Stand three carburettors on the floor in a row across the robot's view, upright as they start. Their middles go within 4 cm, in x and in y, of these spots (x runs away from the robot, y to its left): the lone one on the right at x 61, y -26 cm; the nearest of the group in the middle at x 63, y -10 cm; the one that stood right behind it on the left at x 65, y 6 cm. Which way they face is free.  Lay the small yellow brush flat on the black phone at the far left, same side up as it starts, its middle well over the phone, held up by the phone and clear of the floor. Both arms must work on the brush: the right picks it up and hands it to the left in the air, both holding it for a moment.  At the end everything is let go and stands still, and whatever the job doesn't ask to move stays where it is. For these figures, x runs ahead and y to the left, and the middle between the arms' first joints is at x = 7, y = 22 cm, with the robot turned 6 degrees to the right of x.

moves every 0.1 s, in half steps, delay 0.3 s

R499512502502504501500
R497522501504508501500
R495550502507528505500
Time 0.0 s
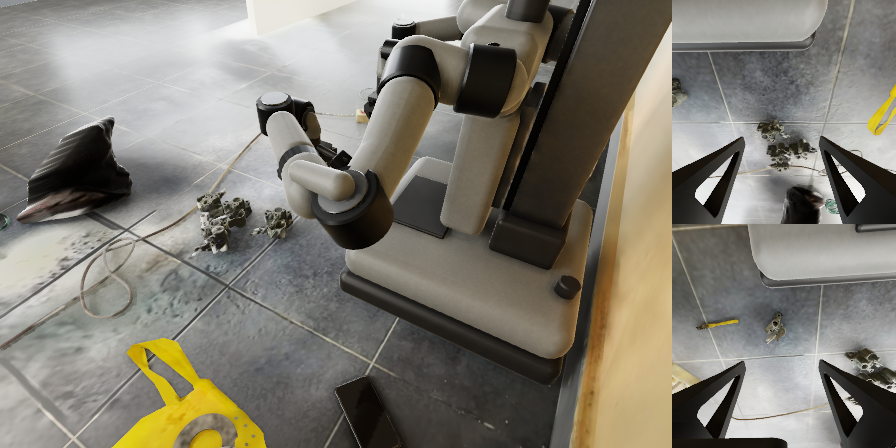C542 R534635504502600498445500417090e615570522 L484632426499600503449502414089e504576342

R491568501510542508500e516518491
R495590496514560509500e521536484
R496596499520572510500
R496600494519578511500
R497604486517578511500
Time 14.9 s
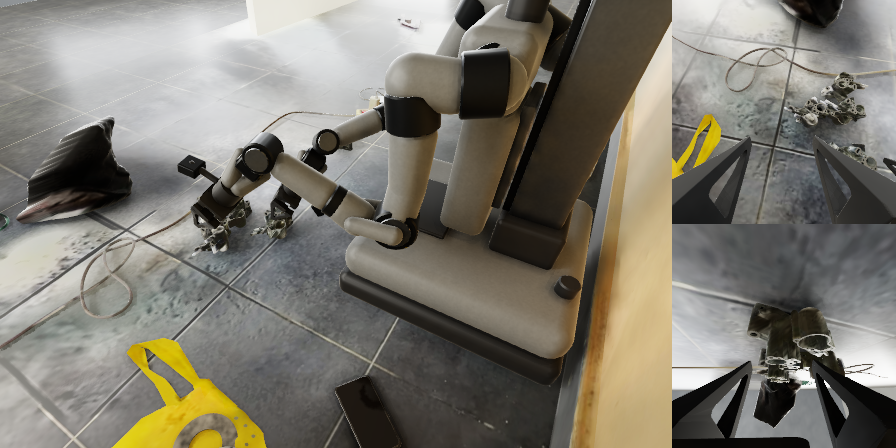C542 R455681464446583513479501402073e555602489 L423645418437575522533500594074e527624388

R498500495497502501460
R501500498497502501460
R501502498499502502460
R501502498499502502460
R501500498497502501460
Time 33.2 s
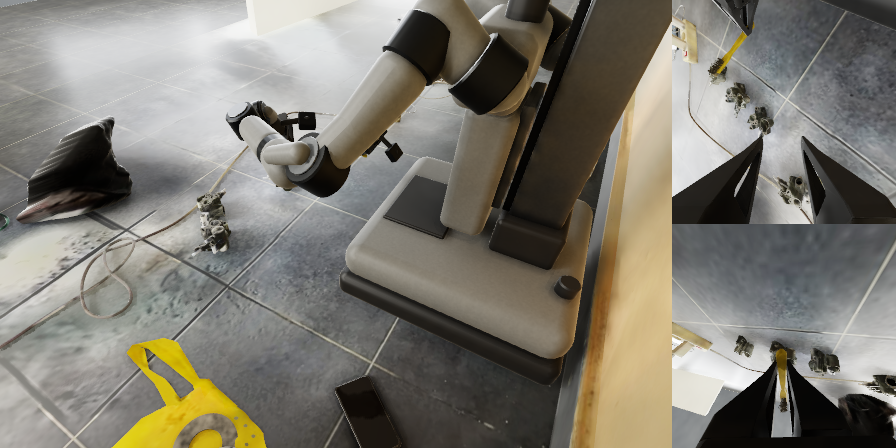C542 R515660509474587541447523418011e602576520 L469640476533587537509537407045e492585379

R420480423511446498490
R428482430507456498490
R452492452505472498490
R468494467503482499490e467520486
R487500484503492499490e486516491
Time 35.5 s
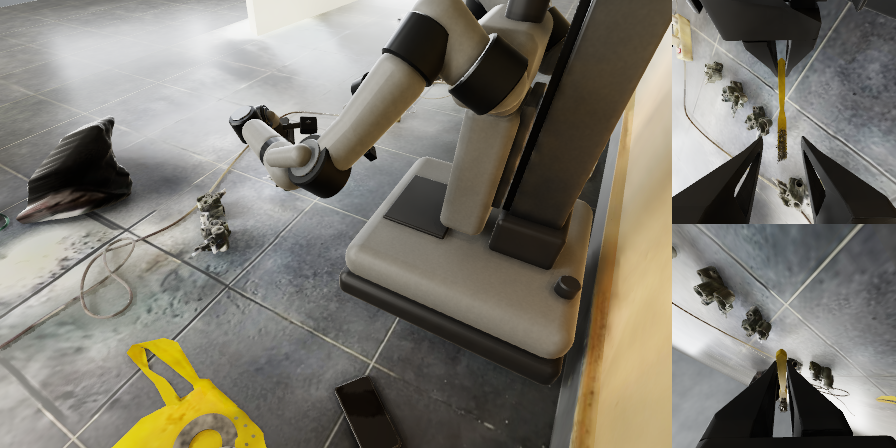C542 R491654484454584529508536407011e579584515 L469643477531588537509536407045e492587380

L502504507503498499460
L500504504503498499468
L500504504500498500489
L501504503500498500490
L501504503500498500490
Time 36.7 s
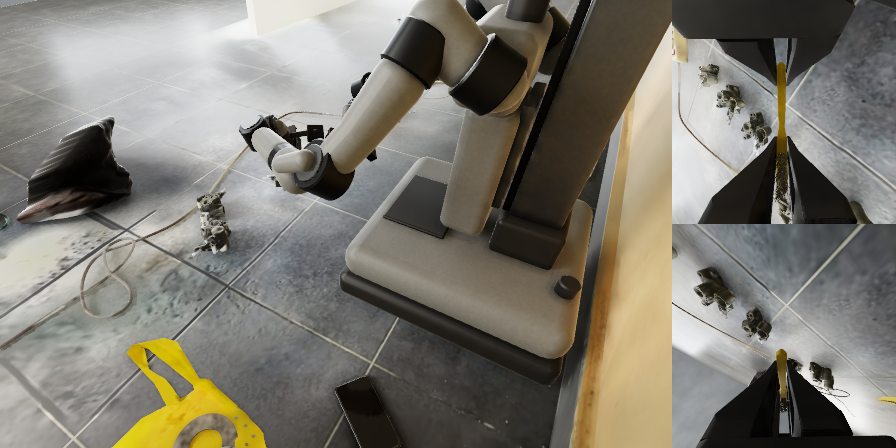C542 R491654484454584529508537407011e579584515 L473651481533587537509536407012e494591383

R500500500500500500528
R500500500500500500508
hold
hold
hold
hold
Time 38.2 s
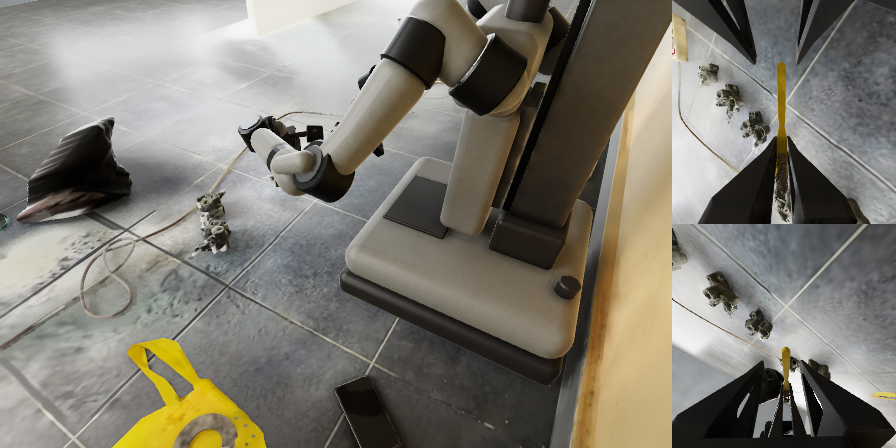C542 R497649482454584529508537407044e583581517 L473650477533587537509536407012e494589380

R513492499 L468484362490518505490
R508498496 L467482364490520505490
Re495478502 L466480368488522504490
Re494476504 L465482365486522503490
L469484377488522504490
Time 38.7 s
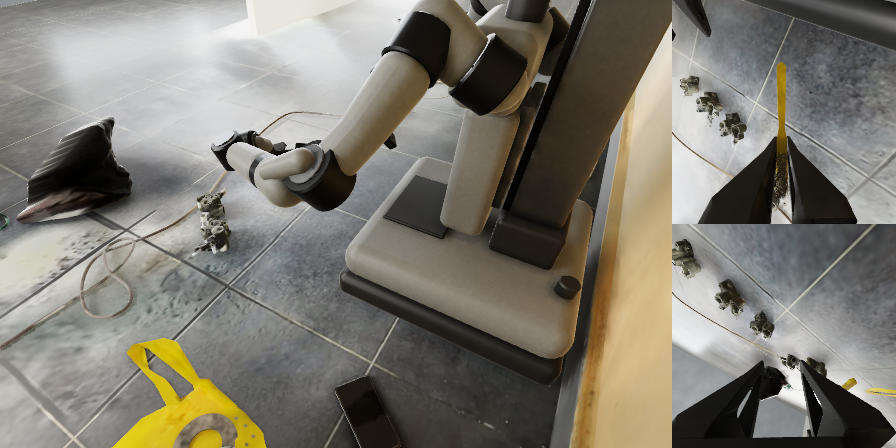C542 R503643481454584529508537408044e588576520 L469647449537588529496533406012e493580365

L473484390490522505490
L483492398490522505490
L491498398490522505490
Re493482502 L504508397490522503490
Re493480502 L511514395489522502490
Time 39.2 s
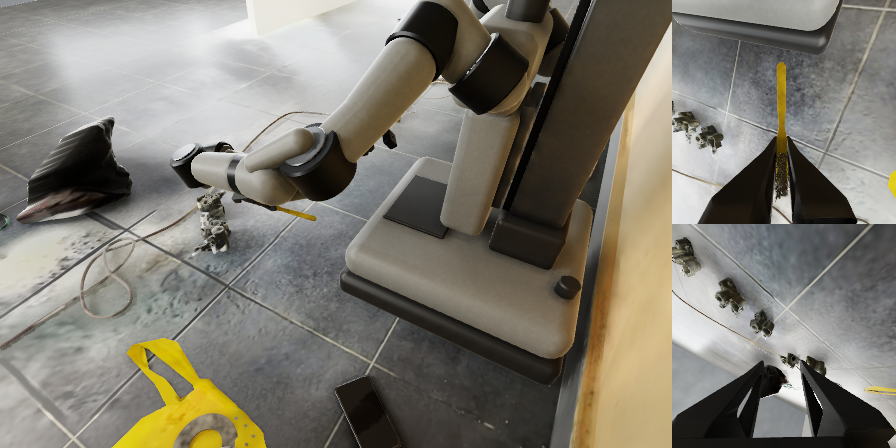C542 R503643481453583529509537408044e587573520 L463643419540591514476525406012e493571359

R498496499 L521524391486524503490
L529534387486524503490
L542536392491526501490
L546538389490530503490
L555544382488528504490
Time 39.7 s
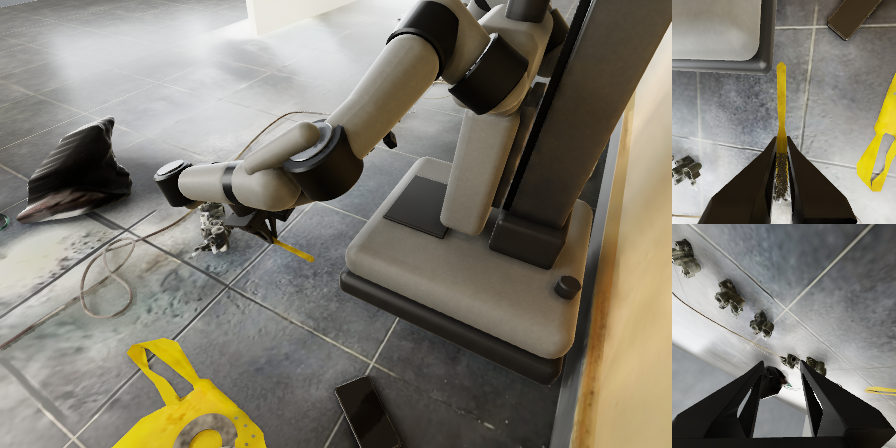C542 R503643481453584529508537407044e586571520 L466646394538592497457515411012e496567353

Re493482502 L574558382484526498490
Re493480502 L588568390484524496490
L588572394486524497490
R496498499 L589570392486524497490
L581564396487522500490
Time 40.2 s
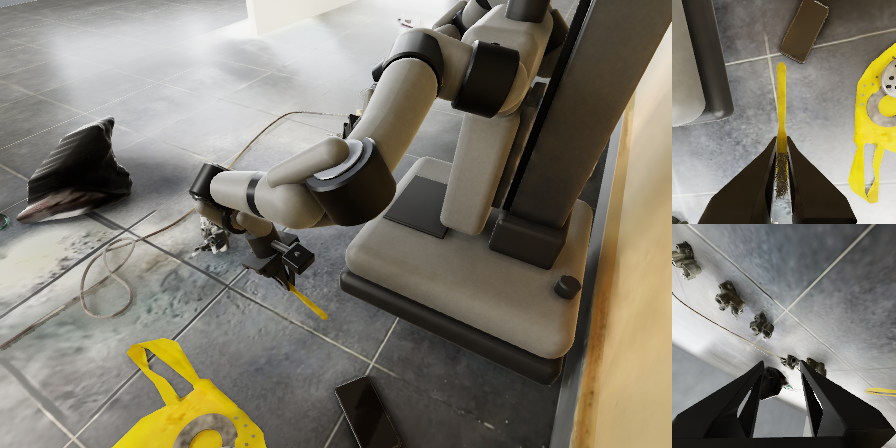C542 R504643481454584530508537408044e586570520 L477656370531593482436507424011e504564340

L573554414489518500490
L561548427494514500490
Re496484500 L539536453497508501490
Re494482500 L527522467497506501490
L507512486
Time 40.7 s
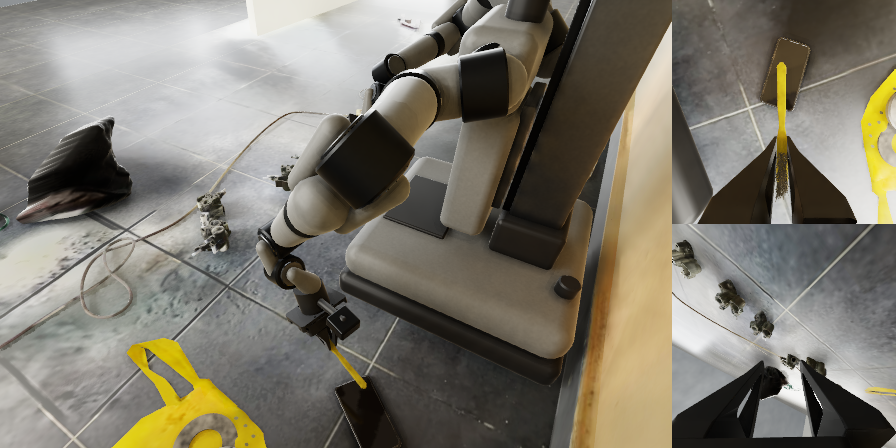C542 R504643481454584529508537408044e585569520 L497672348527591469423501436011e506556336

L494504493
L493502497
L494502498
L494502498
L493502497
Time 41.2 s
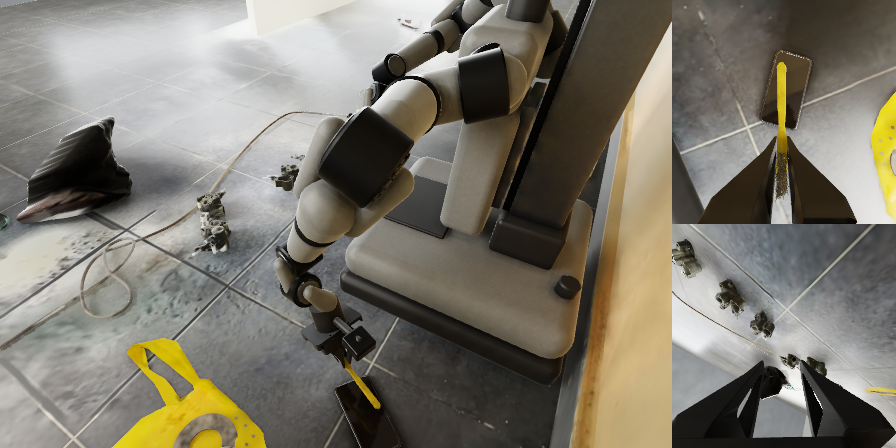C542 R503643481454583530508537408044e585567520 L503676342527590467421501438011e507555336

L494502498
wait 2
L503510491496500499490
L509520482493500495490
L524544464483498487490
L540564455476496478490
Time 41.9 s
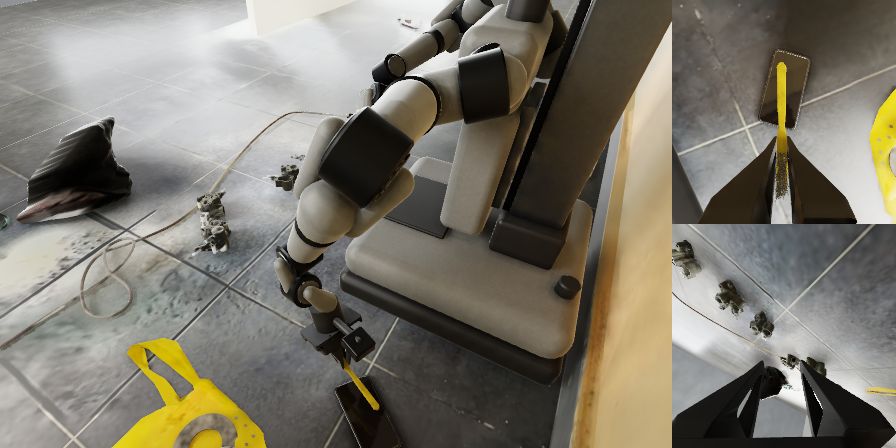C542 R504643481454584529508537408044e585567520 L502676342526591466421500439011e507557336

L545570472485496482490
L551566495497492486490
L532542501501494492490
L512528502
L505516504
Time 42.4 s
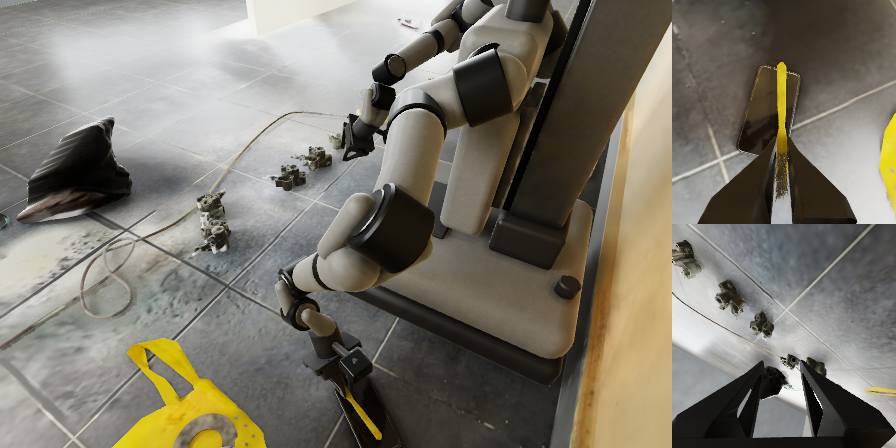C542 R504643481454584529508537408044e585567520 L505687332532582453420497440011e515577332

L500512506e487500512
L497506509502498501534
L488502508501500503534
L495502507502498501529
L500502504503498499509e492496505
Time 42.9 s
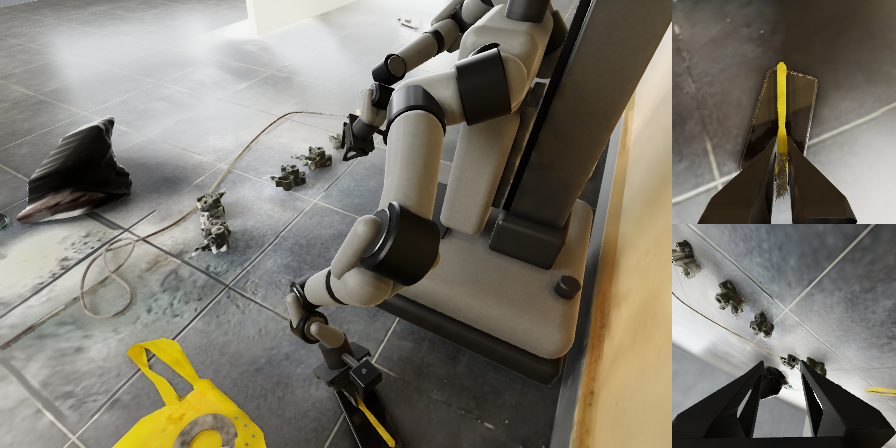C542 R504643481454584529508537408044e585567520 L509693331535581453421500439014e517584333

L504502506e492496505
L499500508
L496500505
hold
hold
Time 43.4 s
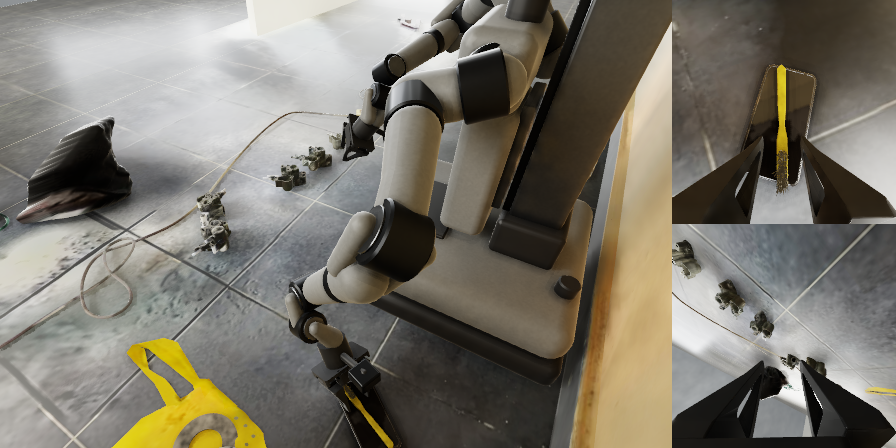C542 R504643481454584529508537408044e585567520 L508693332535582454421500439044e516583334

hold
hold
hold
hold
L502488501
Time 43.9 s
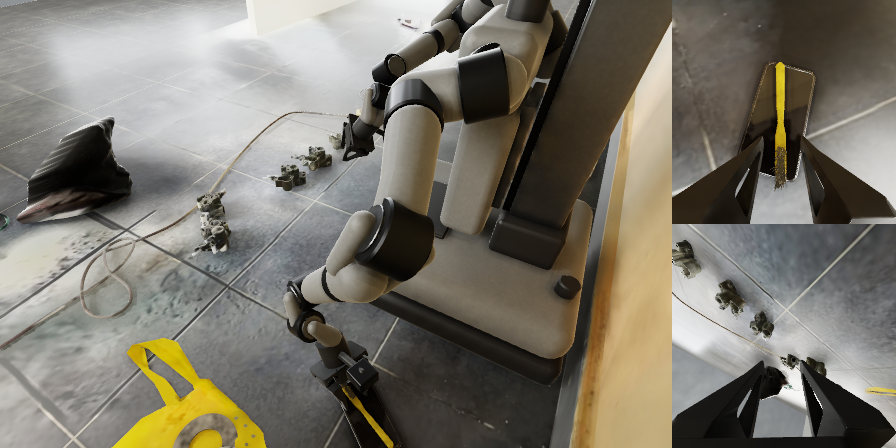C542 R504643481454584529508537408044e585567520 L508693332535582454421499439044e516582334

L503476503
L491448507502502505500
L481428512507502511500
L468418516512504515500
L459420519513504518500
L464442516510504514500
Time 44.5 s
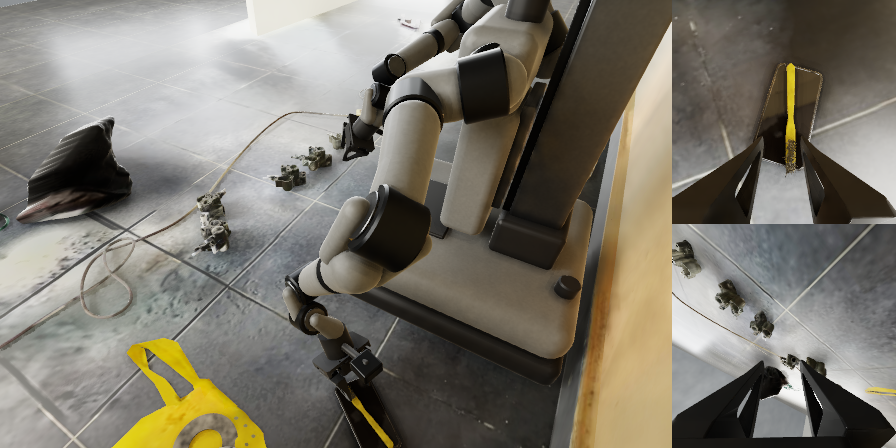C542 R504643481454584529508537408044e585567520 L509690335536583458422502437044e514577334

L473460509504502508500
L491482501
L501494503
L503496497
L501496498
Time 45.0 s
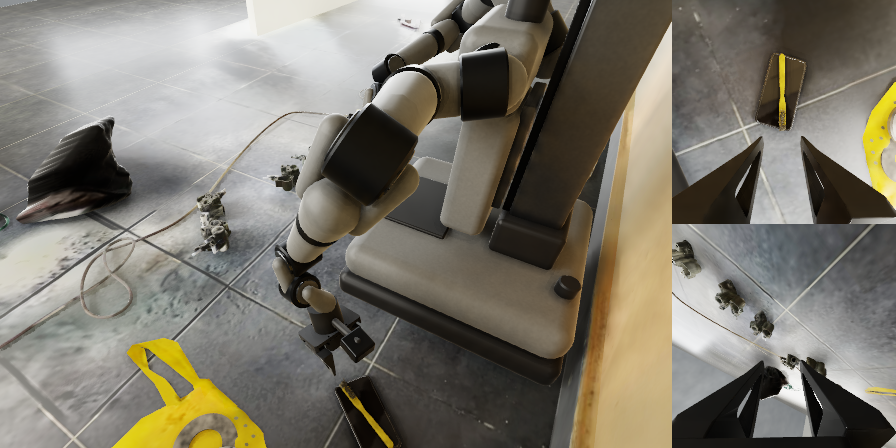C542 R504643481454584529508537408044e585567520 L502674341526591466421499438044e507554336

hold
hold
hold
hold
hold
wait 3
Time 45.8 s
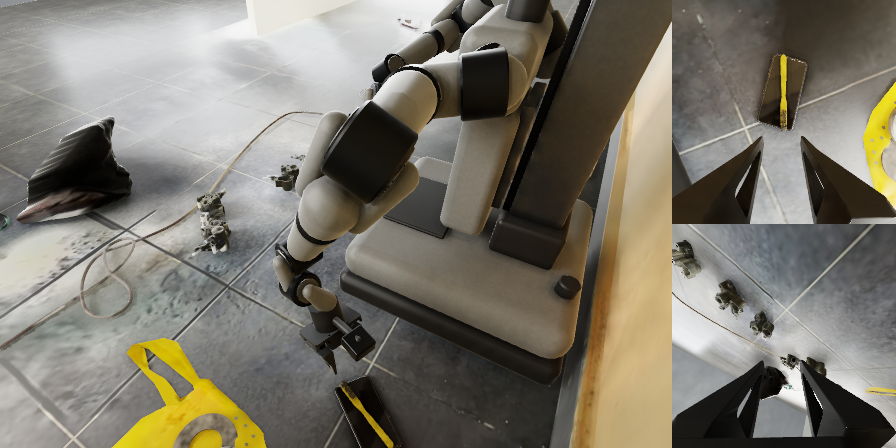C542 R504643481454584529508537408044e585567520 L502674341526590466421499438044e507553336

hold
hold
hold
hold
hold
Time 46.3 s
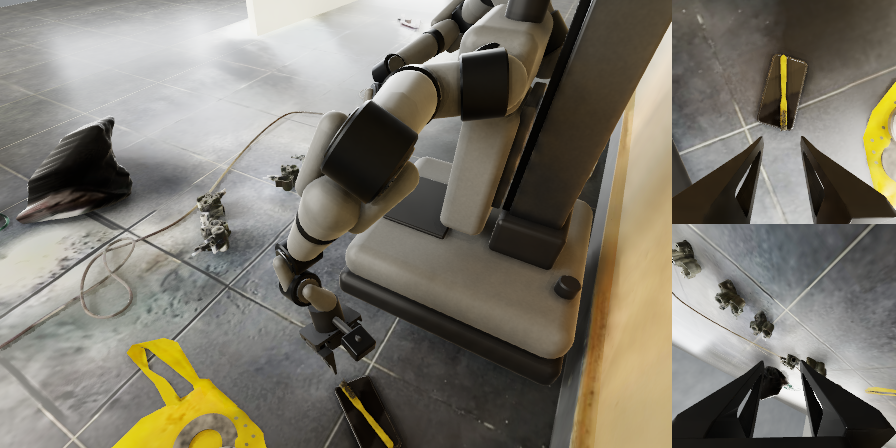C542 R504643481454584529508537408044e585567520 L502674341526590466421499438044e507553336

hold
hold
hold
hold
hold
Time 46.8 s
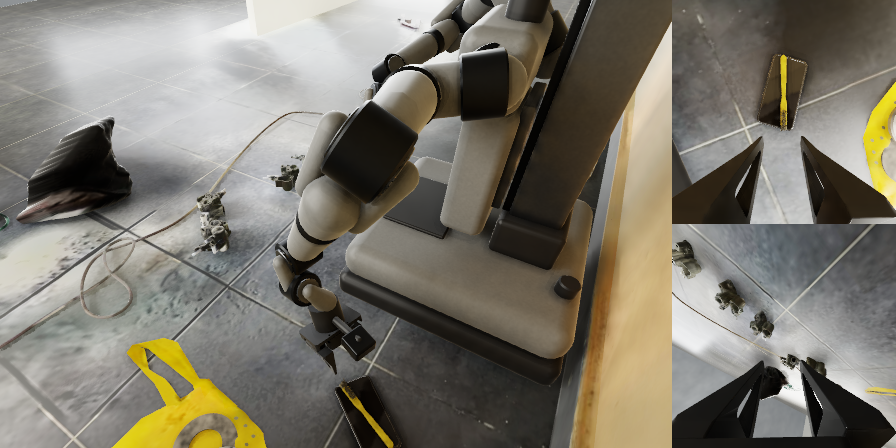C542 R504643481454584529508537408044e585567520 L502674341526590466421499438044e507553336

done
